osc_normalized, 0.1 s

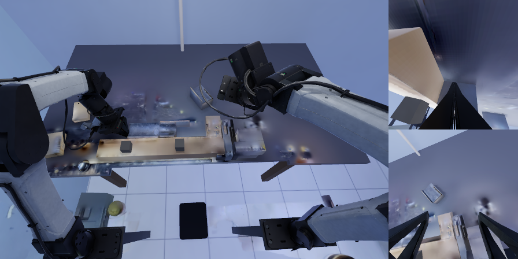R 389 -154 177, 63 -4 -77, -26 -95 -16, 91. L 340 236 23, -22 -34 -92, 98 -10 -20, 0. Camera 26 12 612, 48 -4 -87, -5 -100 2

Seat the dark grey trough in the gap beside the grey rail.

[0.000, 0.000, 0.000, 0.000, 0.000, 0.000, -0.87, -0.001, -0.069, -0.001, 0.002, 0.002, 0.005, 0.97]
